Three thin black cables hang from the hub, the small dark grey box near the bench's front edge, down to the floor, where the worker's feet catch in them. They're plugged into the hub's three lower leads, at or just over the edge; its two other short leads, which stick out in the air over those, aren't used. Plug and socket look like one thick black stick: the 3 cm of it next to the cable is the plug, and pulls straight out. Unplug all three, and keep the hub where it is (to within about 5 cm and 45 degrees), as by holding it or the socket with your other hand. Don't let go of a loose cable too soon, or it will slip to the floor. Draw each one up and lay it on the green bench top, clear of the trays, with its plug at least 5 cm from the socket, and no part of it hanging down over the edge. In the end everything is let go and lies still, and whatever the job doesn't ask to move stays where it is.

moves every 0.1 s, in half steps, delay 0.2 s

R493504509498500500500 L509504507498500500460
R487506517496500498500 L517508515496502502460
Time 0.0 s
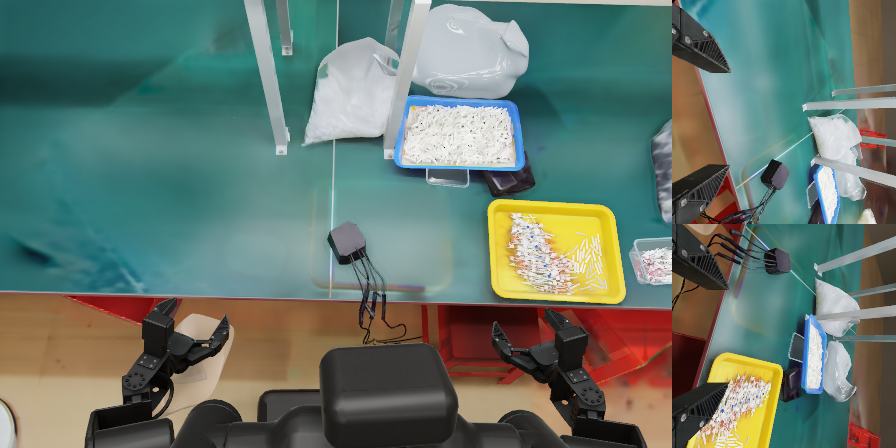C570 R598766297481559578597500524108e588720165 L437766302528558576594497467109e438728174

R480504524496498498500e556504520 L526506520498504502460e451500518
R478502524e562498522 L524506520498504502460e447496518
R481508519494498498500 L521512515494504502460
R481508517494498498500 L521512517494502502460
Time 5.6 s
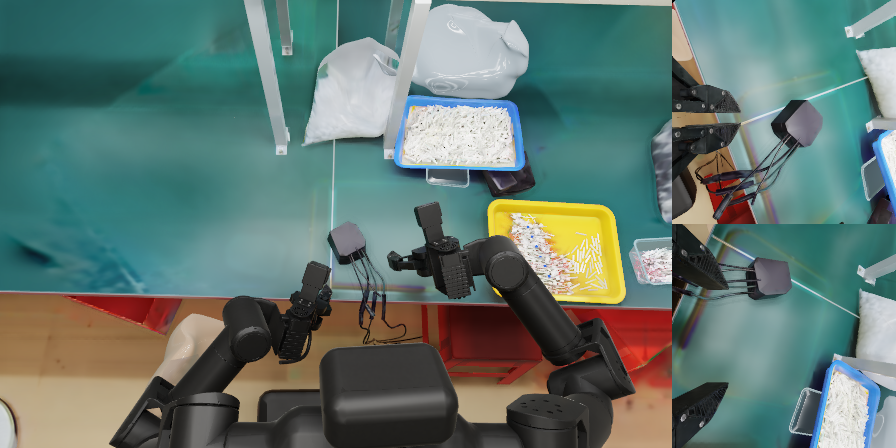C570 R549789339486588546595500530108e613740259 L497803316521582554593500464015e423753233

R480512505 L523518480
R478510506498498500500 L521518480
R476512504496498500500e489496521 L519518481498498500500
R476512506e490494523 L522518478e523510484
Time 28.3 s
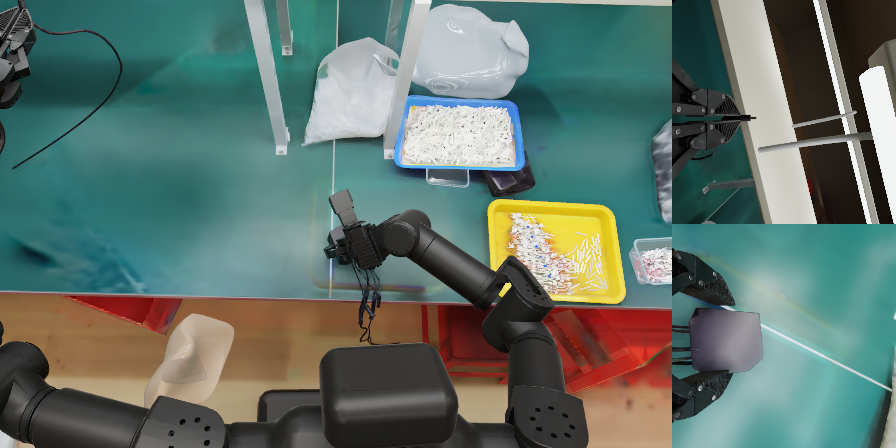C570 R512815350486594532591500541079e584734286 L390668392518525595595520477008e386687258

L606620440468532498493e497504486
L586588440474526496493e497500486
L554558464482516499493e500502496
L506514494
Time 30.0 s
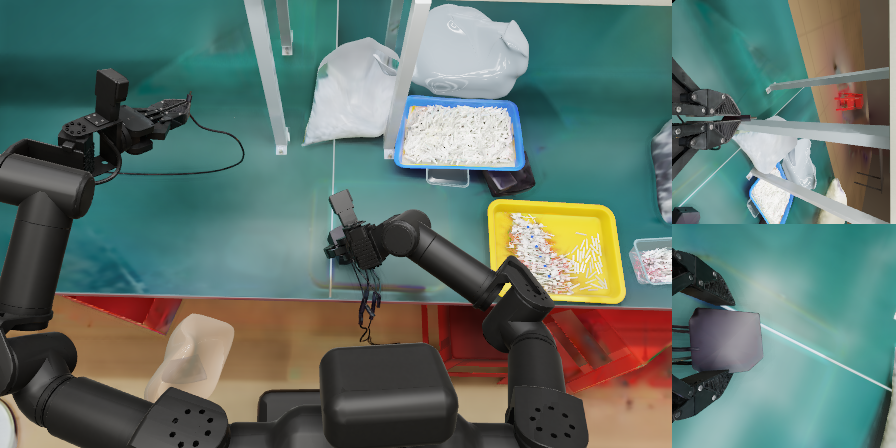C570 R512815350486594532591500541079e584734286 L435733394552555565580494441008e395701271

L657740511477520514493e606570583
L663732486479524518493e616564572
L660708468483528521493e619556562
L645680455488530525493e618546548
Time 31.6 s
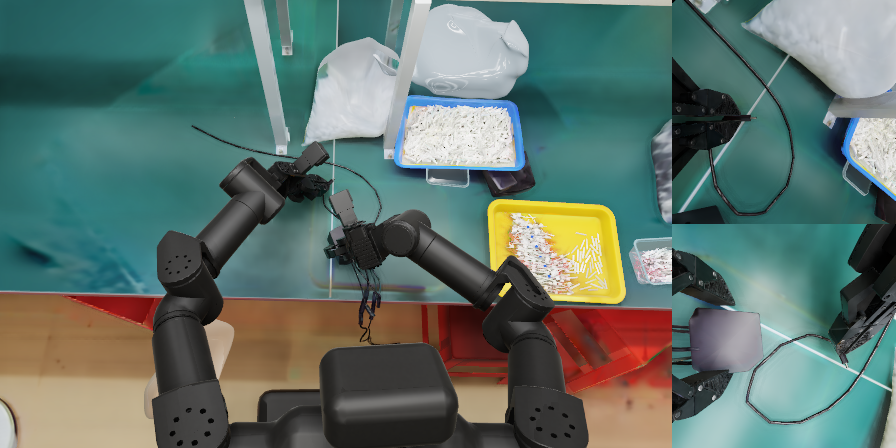C570 R512815350486594532591500541079e584734286 L498815388549581532554501416008e441724297

L500504498
hold
hold
hold
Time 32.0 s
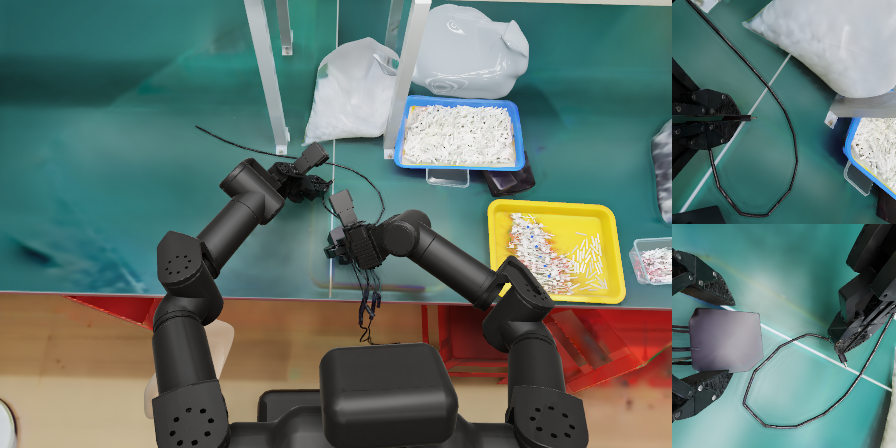C570 R512815350486594532591500541079e584734286 L497815388549582531554500416008e441724297

hold
L500498498500500500529
L500498498500500500529
L498474498500500500524
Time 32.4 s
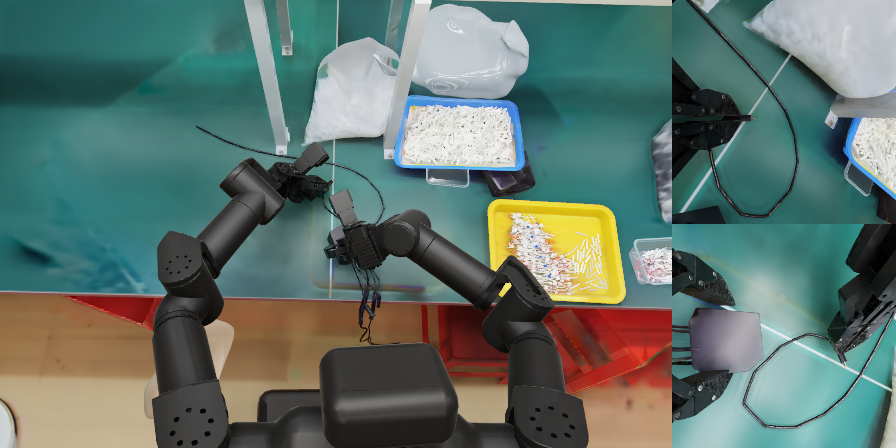C570 R512815350486594532591500541079e584734286 L497816388549582531554500416012e440723297

L496446500502500500509
L485418489506496498500
L476404472508492493500
L464410448509488491500
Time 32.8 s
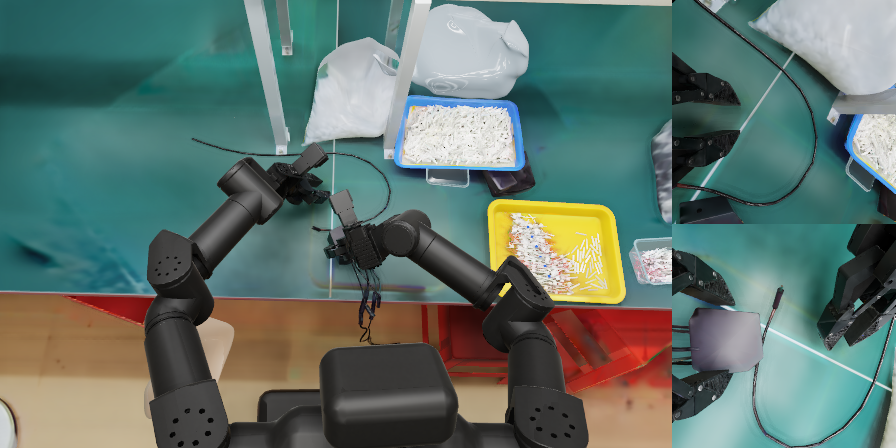C570 R512815350486594532591500541079e584734286 L495809384547582531555500416035e431722294

L461422433511484491500
L456428423509482491493
L456426423509480489493
L455426427511480491491
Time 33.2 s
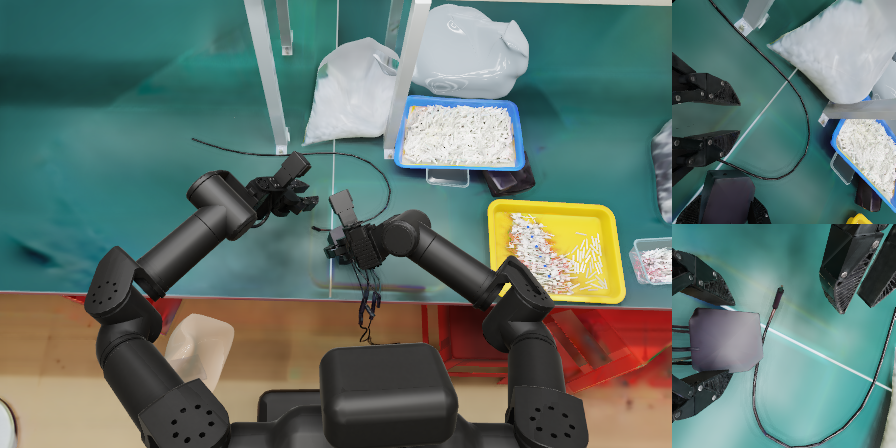C570 R512815350486594532591500541079e584734286 L487795371547578541564501424034e411719282

L454430425511482491495
L456428425511482491494
L452430423511480491495
L454430423511480491493
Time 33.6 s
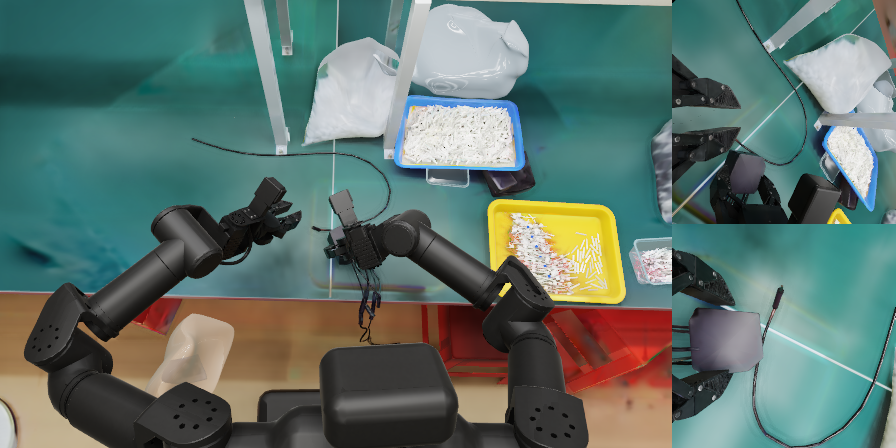C570 R512815350486594532591500541079e584734286 L477782355545572553575501434025e394712264

L452434421510480493495
L454436423510482493494
L454436425510482493500
L463450436506484496495
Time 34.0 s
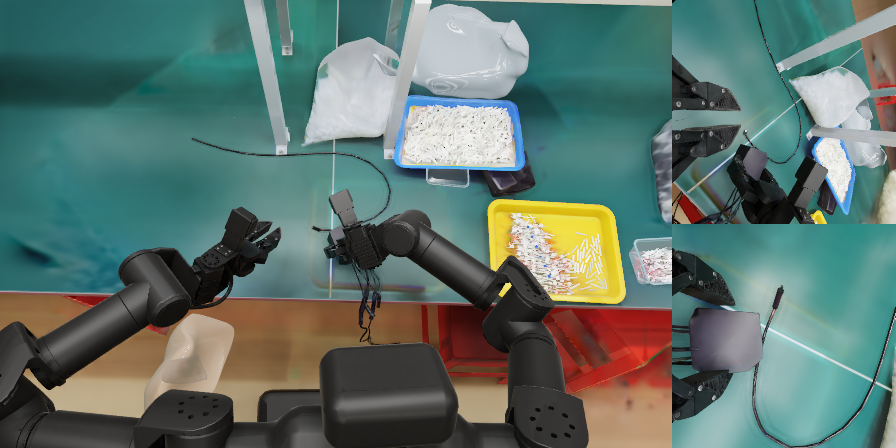C570 R512815350486594532591500541079e584734286 L467768340540565564584501446019e384695247

L472464450504488496500
L488478475504494498500
L495490492
L502492502
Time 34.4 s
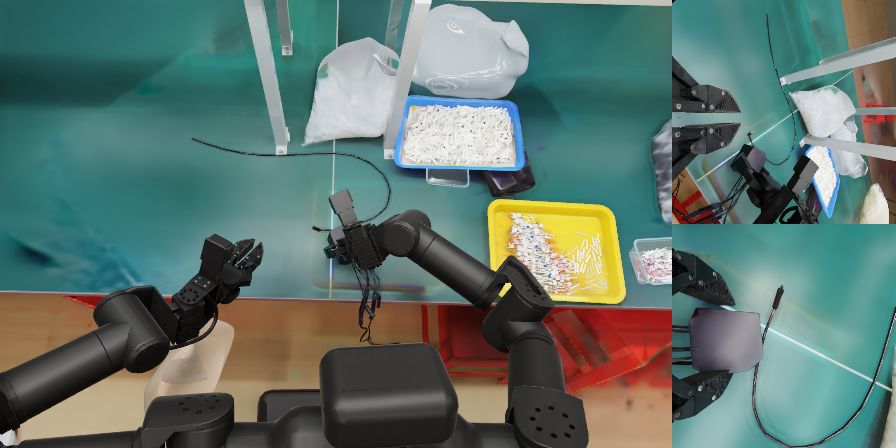C570 R512815350486594532591500541079e584734286 L461761329536562569589500454014e382679236

L500492506
L502492506
L502492506
L502492504
L502494502
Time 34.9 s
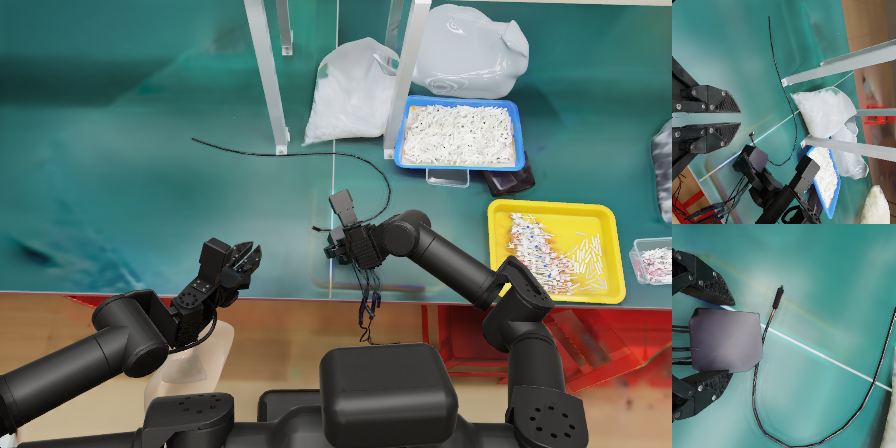C570 R512815350486594532591500541079e584734286 L461761330536562570589500454014e382678236

L500496502
hold
hold
hold
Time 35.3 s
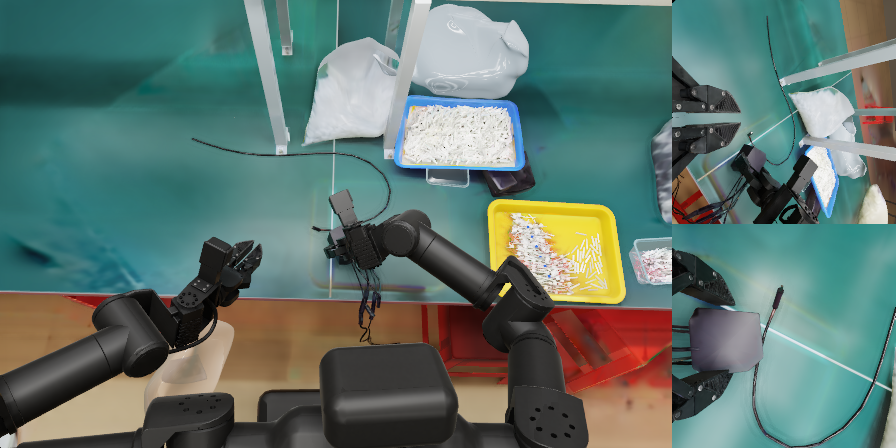C570 R512815350486594532591500541079e584734286 L461760330536562570589500454014e382679237

L502504500e500504502
L508518499e499518510
L520538497496502500500e497540520
L530558494494502500500e500560528
L539572491494500500500e502578534
L549586484492500501500e511596535
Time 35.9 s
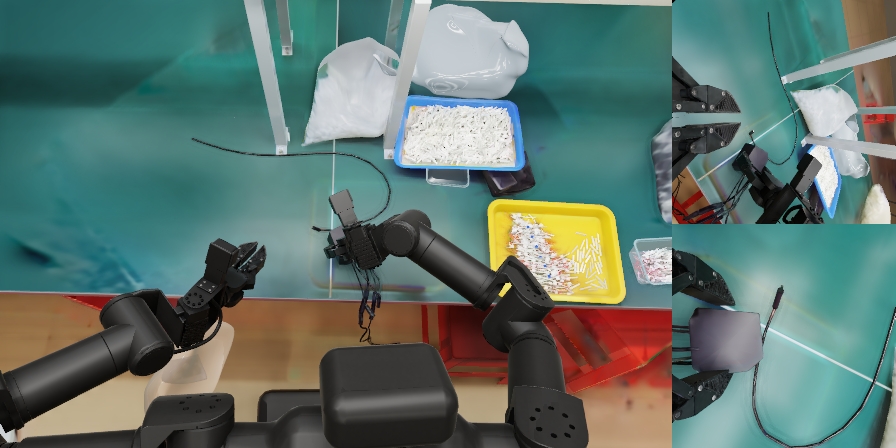C570 R512815350486594532591500541079e584734286 L464766330536562569588501453014e383686239

L561592480490500501500e518610533
L568600473490496501500e532624524
L577604462490494501500e545636511
L587604454490494501500e558636500
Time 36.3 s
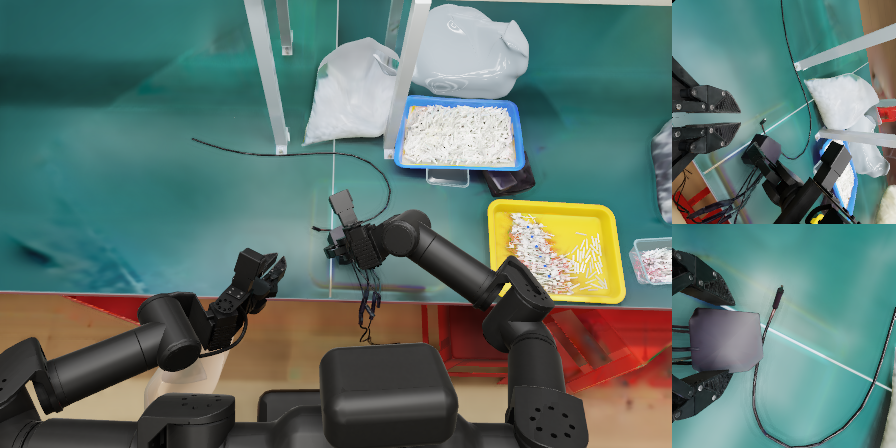C570 R512815350486594532591500541079e584734286 L475784327534566567589500455014e387707245

L590596447488490499500e571634487
L596590439488488499500e584628474
L598580435488488501500e595620461
L595572429486488503500e605606452
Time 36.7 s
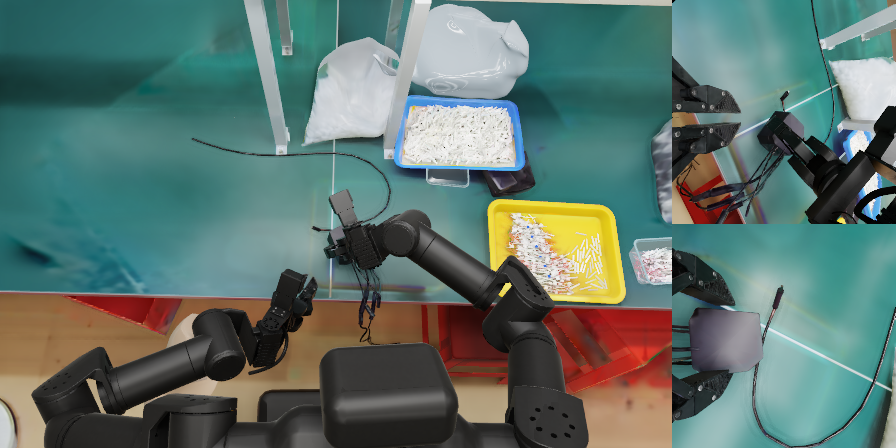C570 R512815350486594532591500541079e584734286 L493802318529570565592499461014e400732243

L591558429486486503500e608590444
L587544430486484503500e608572440
L579534432486486503500e604556440
L570524439488488503500e596540445
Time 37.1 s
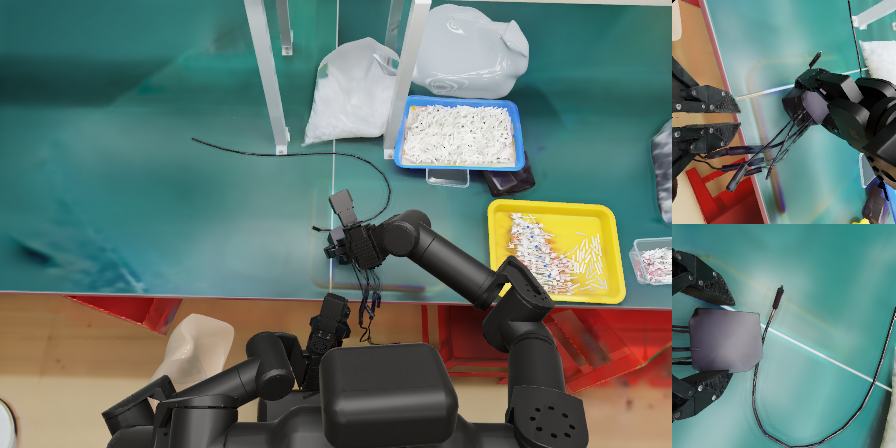C570 R512815350486594532591500541079e584734286 L511814305520576562596499471014e420751234

L556518448488488505500e585528450
L549512454490490503500e573518459
L536506465492494503500e552510470
L518506477494496502500e531504482
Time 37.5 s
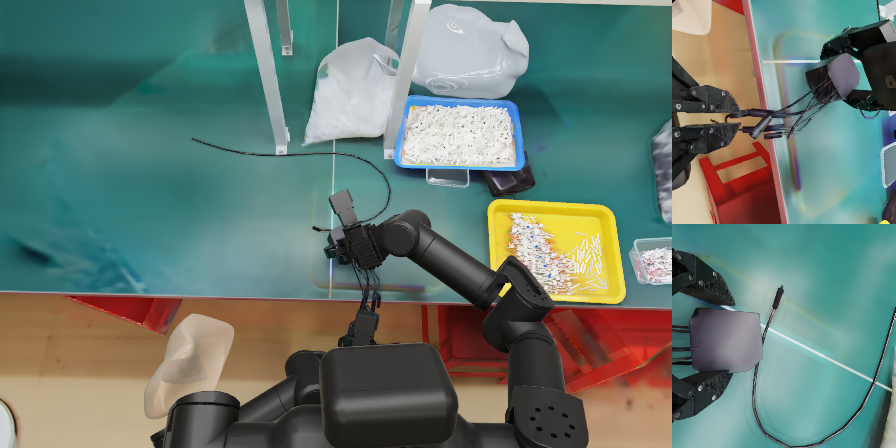C570 R512815350486594532591500541079e584734286 L523817295512581558598500480014e438758225

L509502491e513502491
L502502496
hold
hold
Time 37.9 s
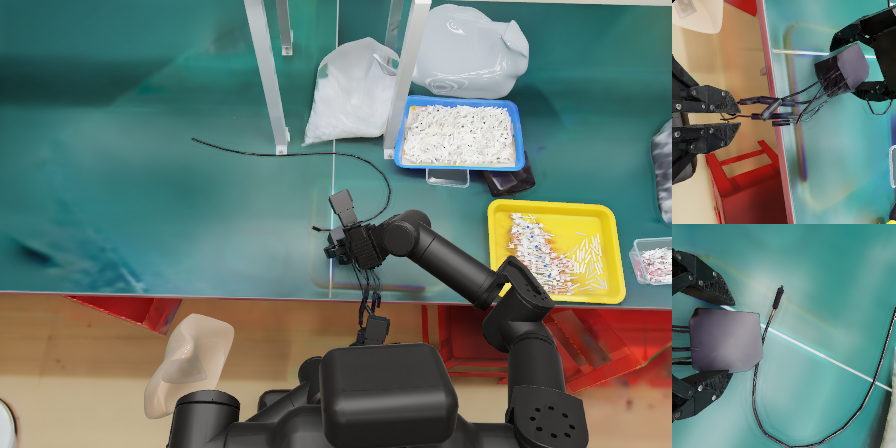C570 R512815350486594532591500541079e584734286 L525817293511582557598500481014e443759222

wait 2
L503506508
L503510516
L504510522
L503506514
L503506514500502500500
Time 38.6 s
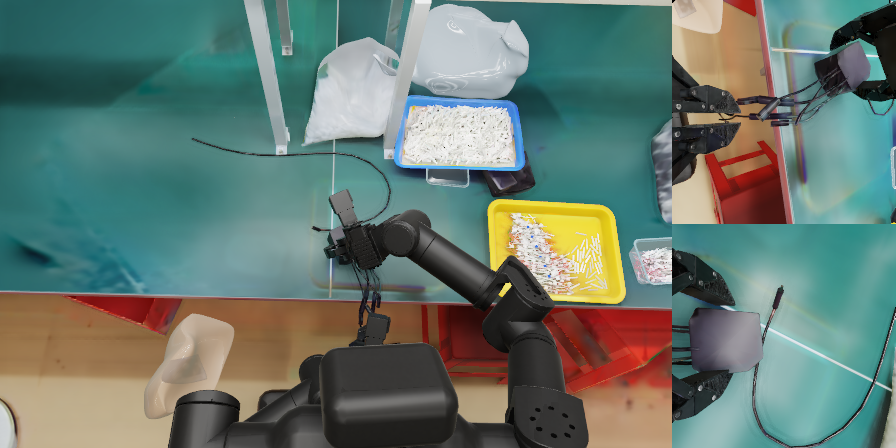C570 R512815350486594532591500541079e584734286 L525819295511582556598500481014e443760223

L503506514
L503506516
L505506514
L503506512e495500520
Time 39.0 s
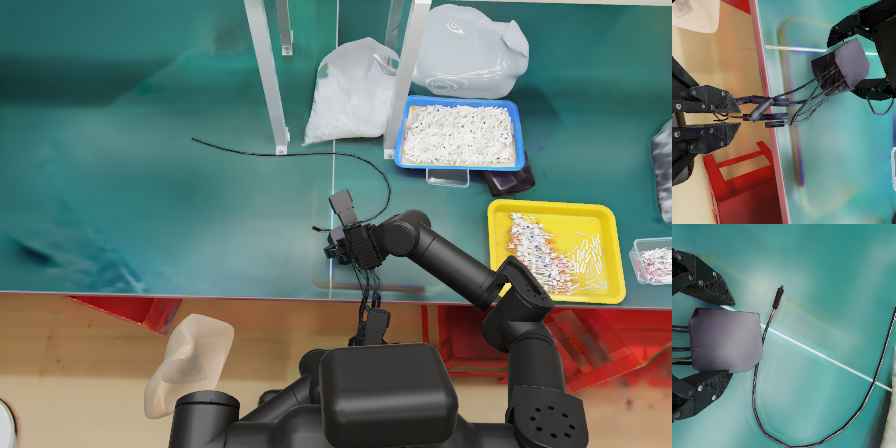C570 R512815350486594532591500541079e584734286 L526820298511582556598501480014e444760226

L503504512e493500521
L501504512
L500504506
L502502506
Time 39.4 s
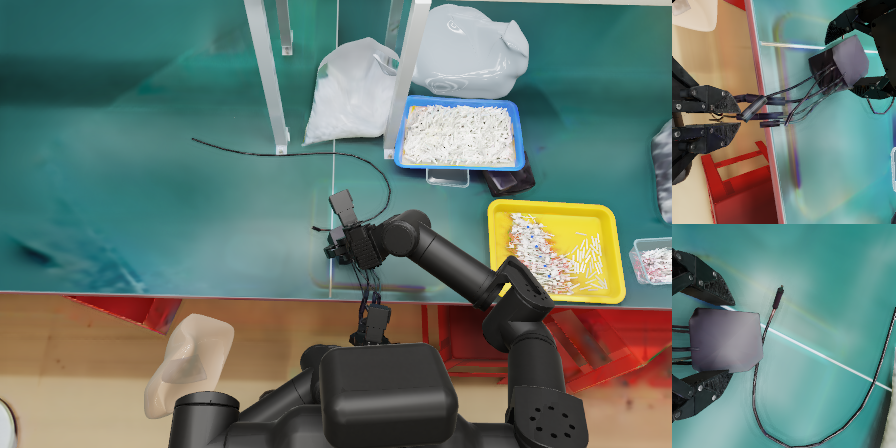C570 R512815350486594532591500541079e584734286 L526821300511582556598501480014e444760228

L505502508
L505504510
L503504510
L503504510e493500519
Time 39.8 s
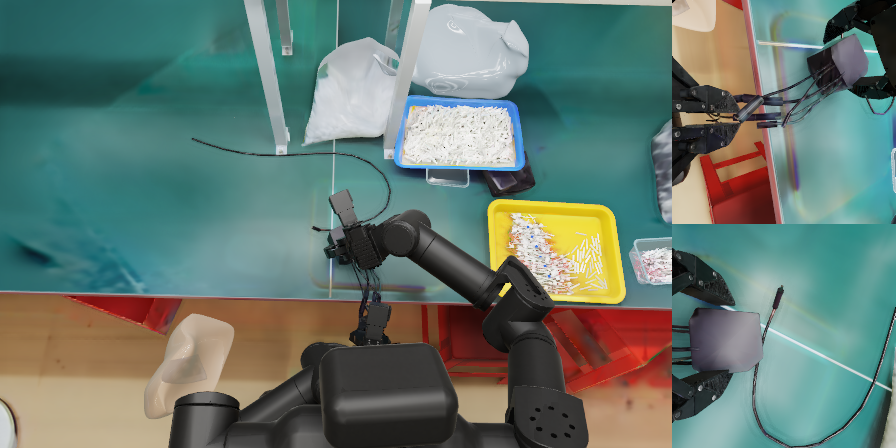C570 R512815350486594532591500541079e584734286 L526822301511582556598501480014e444760230

L505504510e493500521
L501504510
L501504508
L500504506
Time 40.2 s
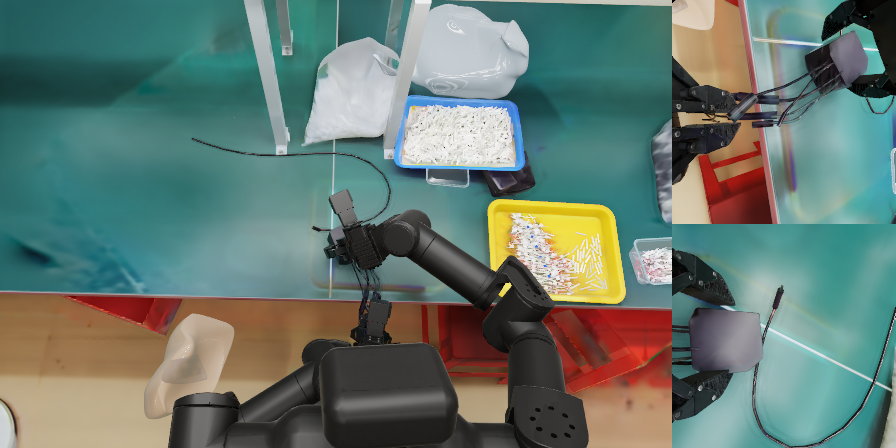C570 R512815350486594532591500541079e584734286 L527822303511582556598500480014e444760232

L502502504
L502500502500502498486
L502500502500502498486
L500500502500500500491
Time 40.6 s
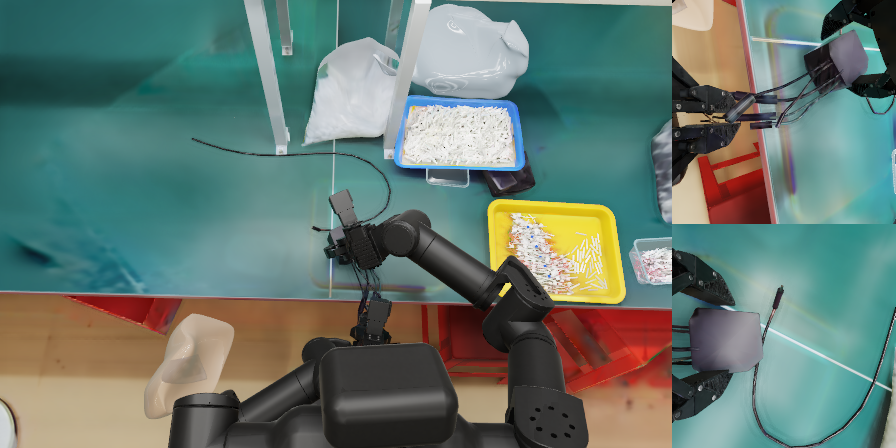C570 R512815350486594532591500541079e584734286 L527823303511582556598500480009e444760233

L500500502500500500492
L500500502500500500492
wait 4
L499500492
L499502482
L498504472
L501506462
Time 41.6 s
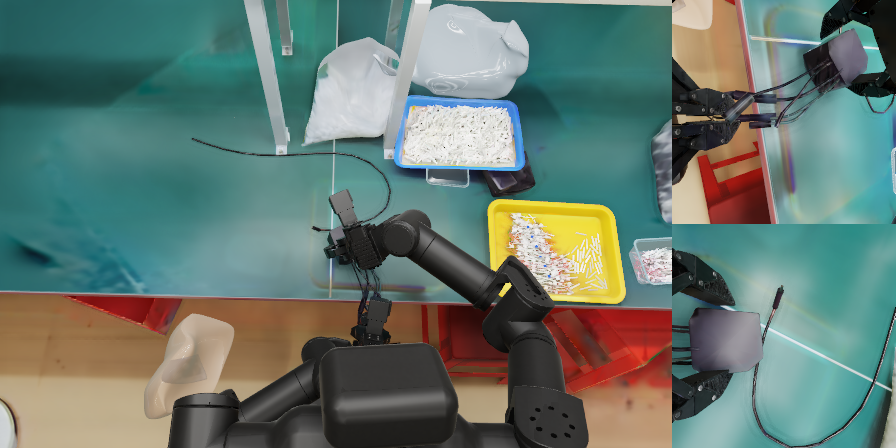C570 R512815350486594532591500541079e584734286 L526823303511582557598500480009e444760232

L506506466
L505508458
L501506458
L496502466
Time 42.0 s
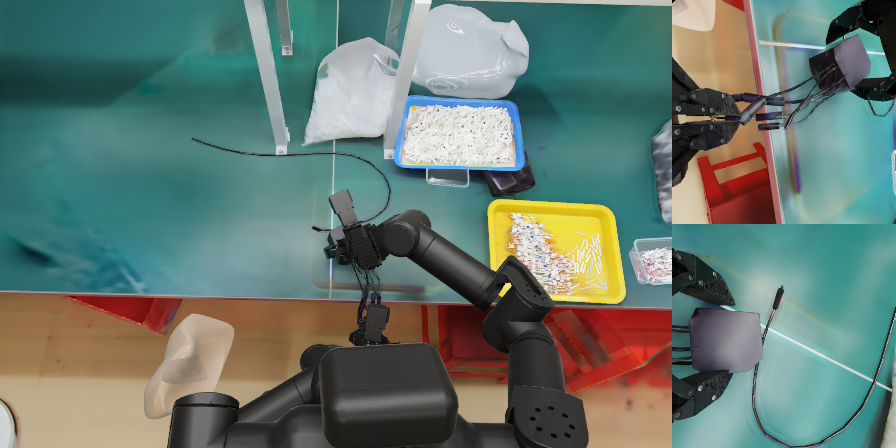C570 R512815350486594532591500541079e584734286 L526824297511582556598500480009e442760229

L496500468
L461474493502510498492e440484506
L429450519504520498492
L407434545508522499492
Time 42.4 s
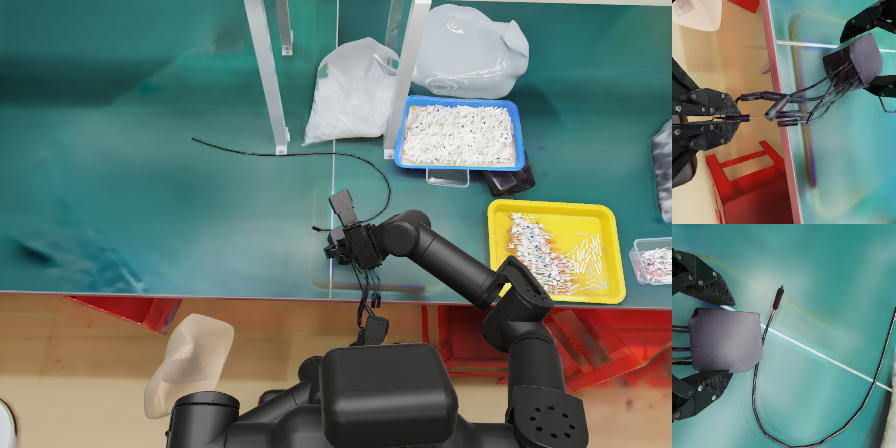C570 R512815350486594532591500541079e584734286 L523823292514582555597499477009e435757228

L411426549510520499492
L412422553512512499492
L416422556514506499492
L422420562522494500492
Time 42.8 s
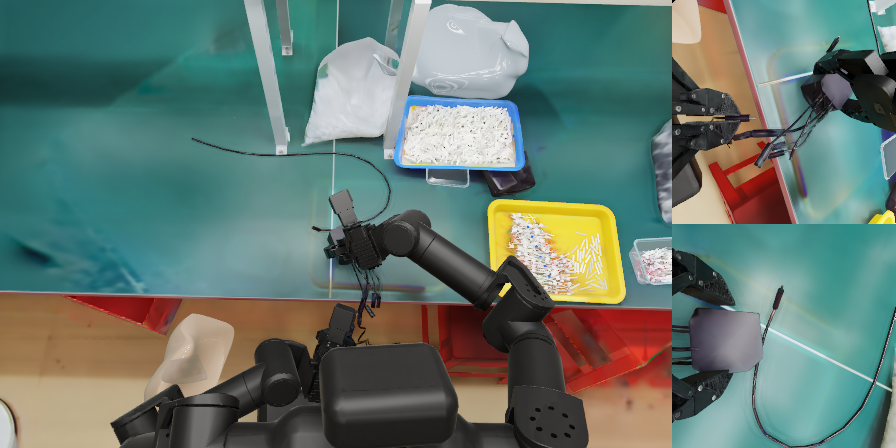C570 R512815350486594532591500541079e584734286 L503807303522578558593500464009e414747233

L427420567526482502492
L434422561526478500492
L435420565526478500492
L436422563526478500492
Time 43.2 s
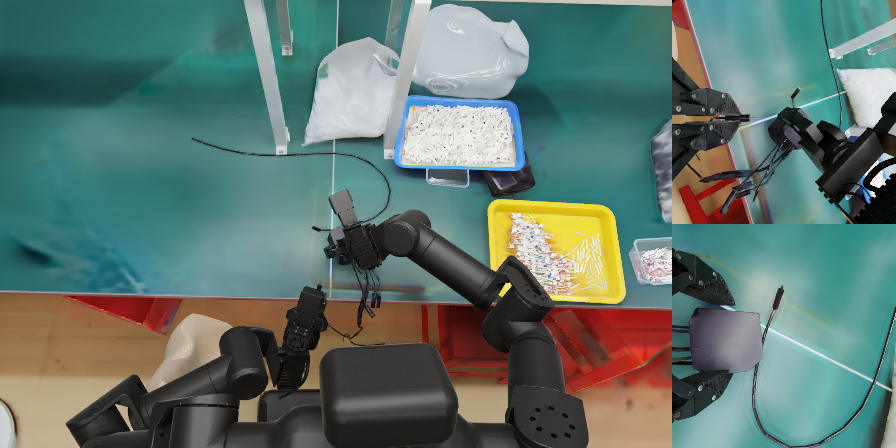C570 R512815350486594532591500541079e584734286 L488791317514567573597507476009e404739235

L435420567526476500492
L435422565524478500492
L435420567526478500492
L435420565528478500492
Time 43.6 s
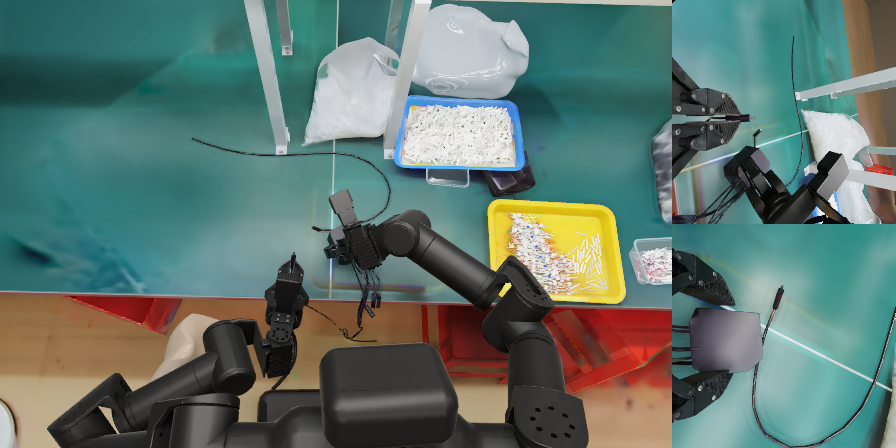C570 R512815350486594532591500541079e584734286 L476777329502554584599510491009e400736235

L435420565526478500492
L430420563526476500492
L428418563528476500492e506508506
L428420559526476500492
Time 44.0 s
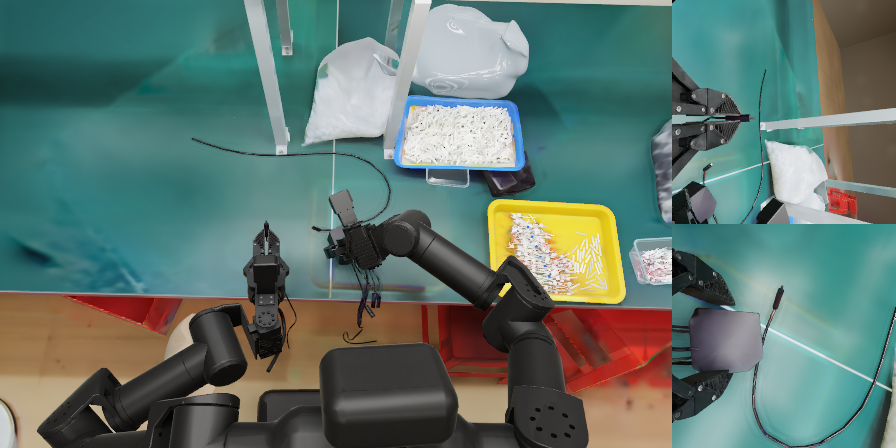C570 R512815350486594532591500541079e584734286 L462761342488537592599510509009e399734236

L426422556526476500492
L424416552528476500492
L421418548528476500492
L419416544528476500492
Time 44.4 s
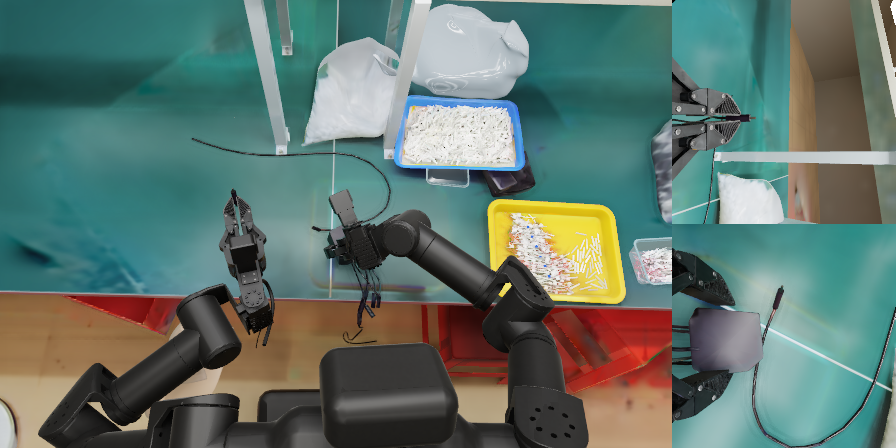C570 R512815350486594532591500541079e584734286 L447744354472518594596507527009e400735238

L419416540528474500492e521522511
L416416536520480501492e511510509
L416422532512486501492
L410412529510490503492
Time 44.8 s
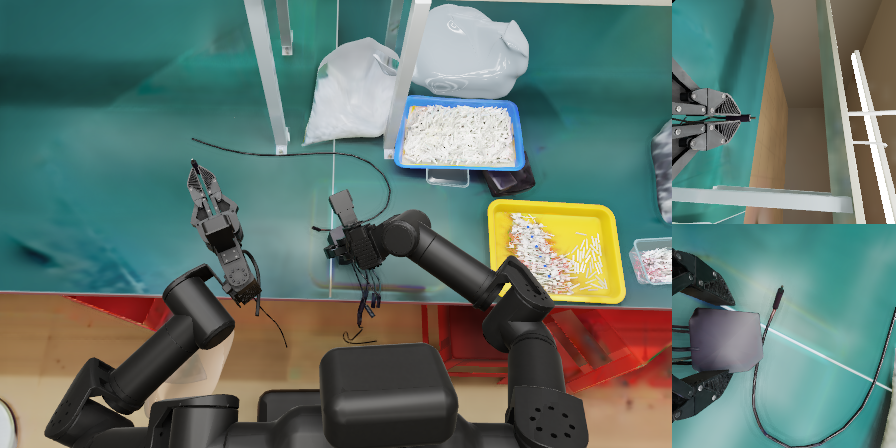C570 R512815350486594532591500541079e584734286 L431728362457502590590501543009e401735241

L412414526506492504492
L407412521504492504492
L409412517506494504492
L407412511506494504492
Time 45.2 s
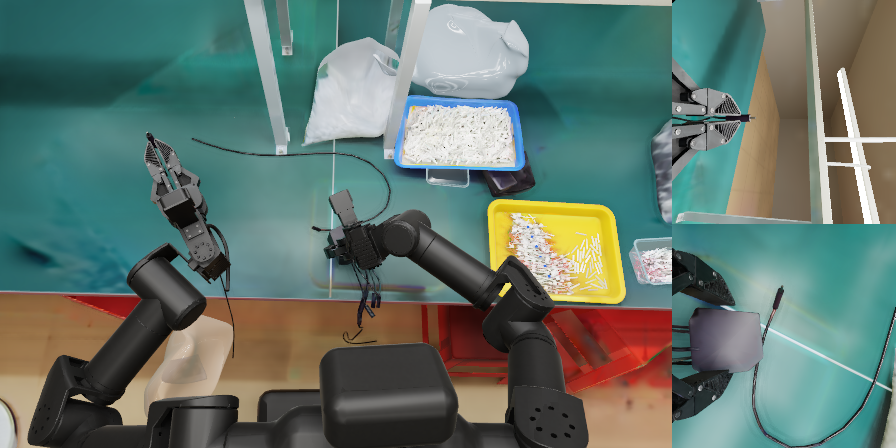C570 R512815350486594532591500541079e584734286 L413711368452498588588500548009e396729242

L404418507504492504492e477464494
L404418503504492504492e481468493
L404420501504492504492
L404418497504492504492
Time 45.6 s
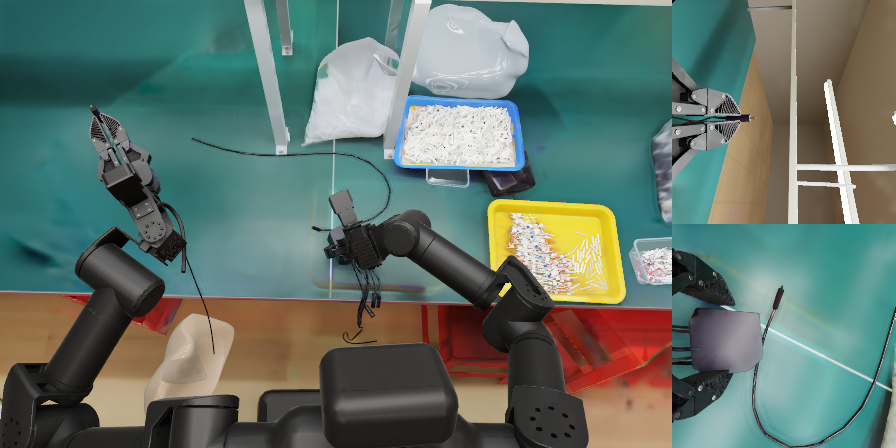C570 R512815350486594532591500541079e584734286 L395694370449494586586500551009e391720242

L403420495504492504492
L401420493504492504492
L403422495504492502492
L403420495504494502492
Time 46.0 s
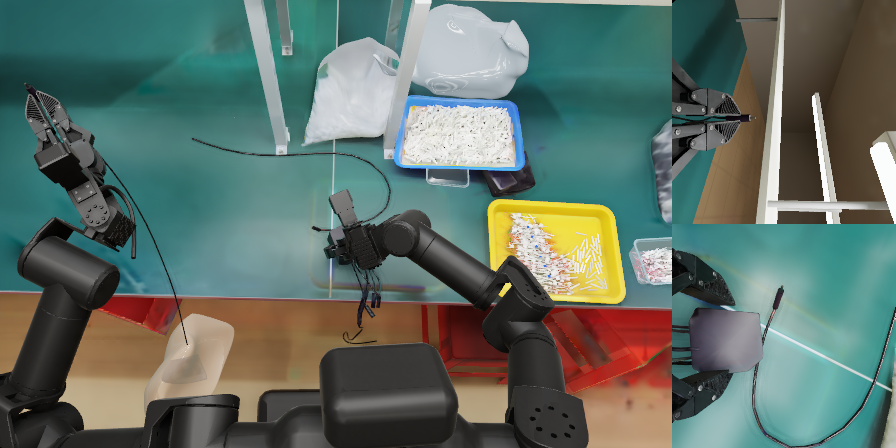C570 R512815350486594532591500541079e584734286 L376678370445490583584501555009e387713241

L403418495504494504492
L401418493504492502492
L403420495504492502492
L403418495504492504492
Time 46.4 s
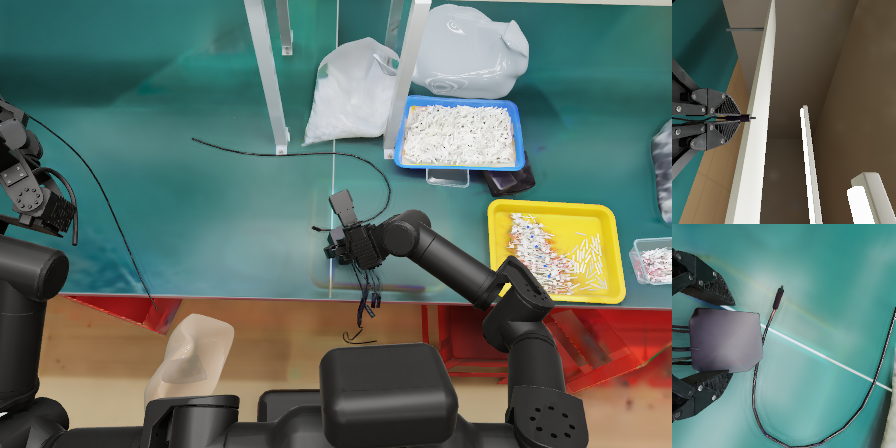C570 R512815350486594532591500541079e584734286 L357662369442488581581501558009e385705241

L403420495504492502492
L403418493504492502492
L405420495504494504492
L405424495502494504492
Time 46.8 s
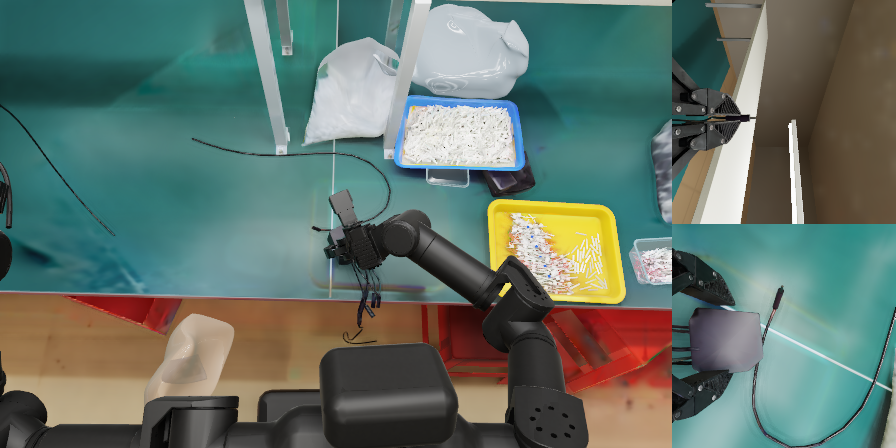C570 R512815350486594532591500541079e584734286 L335643369439484578579500562009e383690243

L401426495502492502492
L401424493502490504492
L401428495500490504492
L416444498500492504492
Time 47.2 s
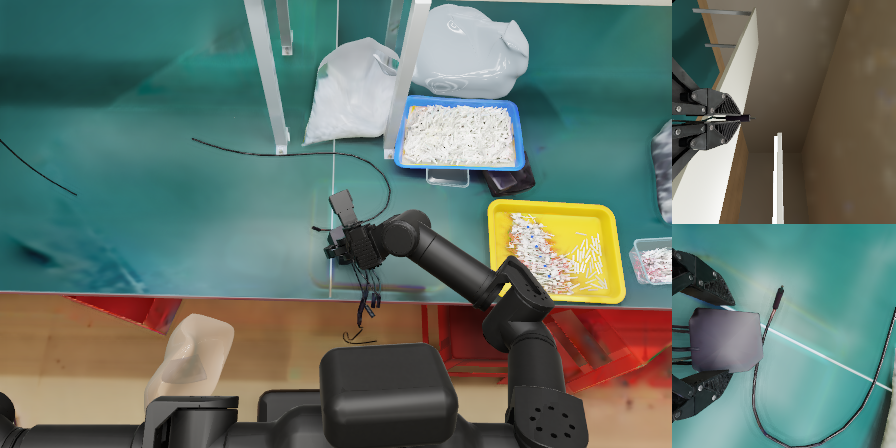C570 R512815350486594532591500541079e584734286 L319628368437480575577499564009e384674245

L430452497500492504492
L460482499
L486496501
L498506504
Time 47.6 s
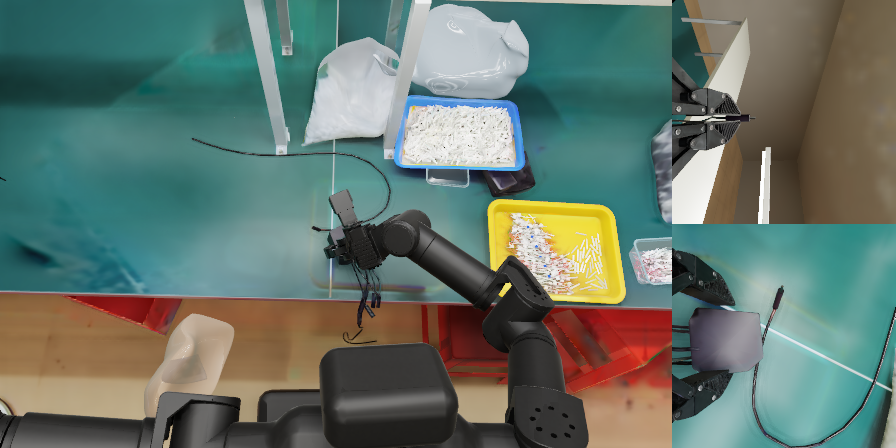C570 R512815350486594532591500541079e584734286 L306618367434478572574500567009e388661250

hold
hold
hold
hold
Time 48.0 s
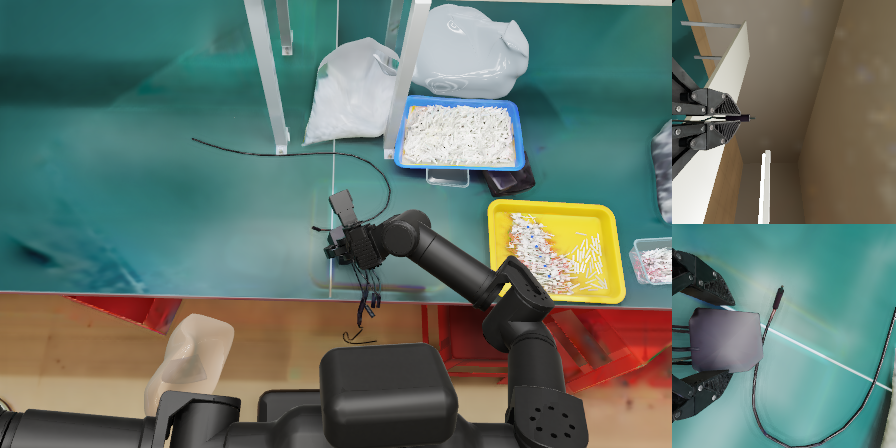C570 R512815350486594532591500541079e584734286 L305619367434479572574500568009e389660251

hold
hold
hold
hold
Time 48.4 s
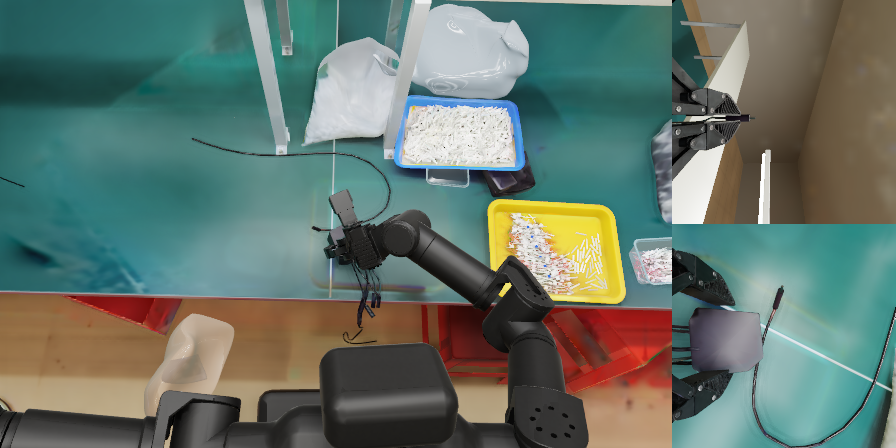C570 R512815350486594532591500541079e584734286 L305619367434479572574500568009e389660251

hold
hold
hold
L500516502498502500492e498506494
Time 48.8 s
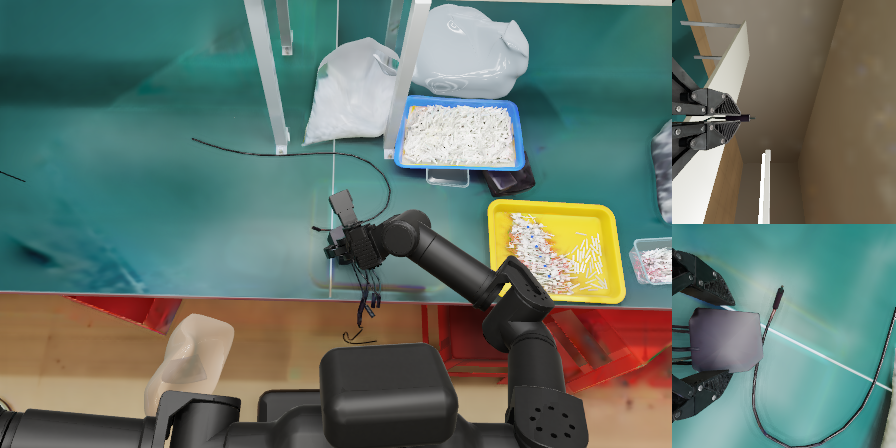C570 R512815350486594532591500541079e584734286 L305619367434479572574500568009e388660251

L501560508490508499492e489520485
L507626520478516496492e480544473
L527690534469526492492e474566468
L570738555467538486492e474586470
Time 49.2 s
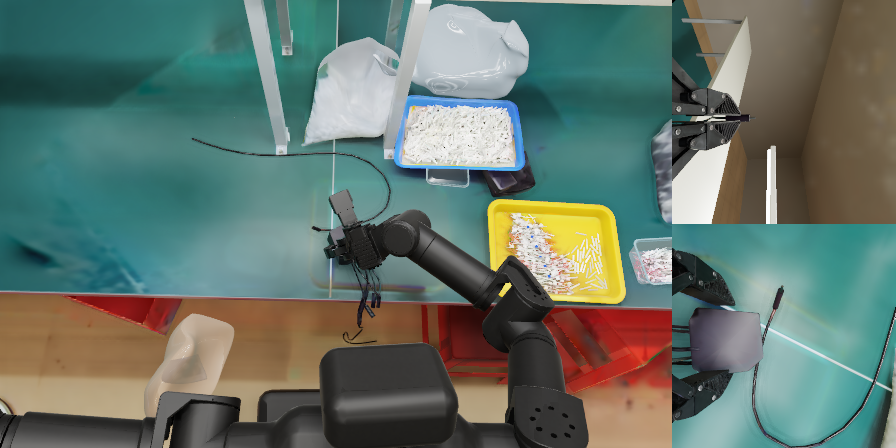C570 R512815350486594532591500541079e584734286 L306631369438485577578505563009e387665249

L630768575465550485492e480600479
L699770590467562482492e490608495
L641654558481538487492e496566502
L670638554483542489492e503564512
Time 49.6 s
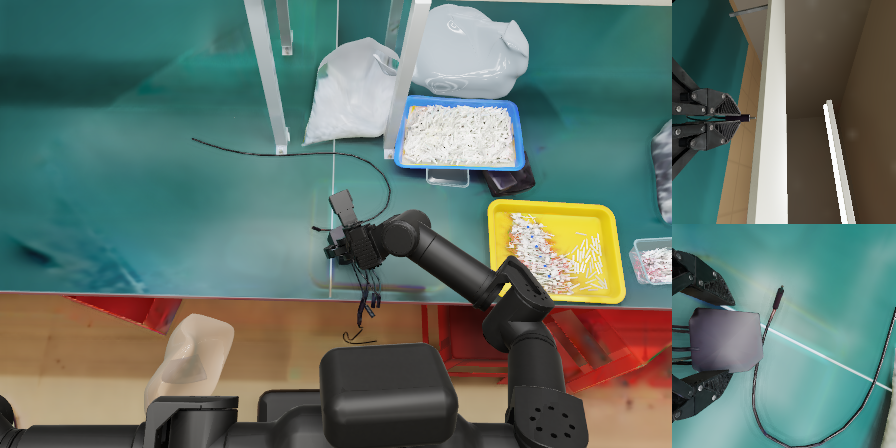C570 R512815350486594532591500541079e584734286 L331682384469511594595509531009e383679245

L762652569481562489492e510584529
L724652554479554491492e510592527
L790662551479566489492e519626541
L739624539485554491492e517624535
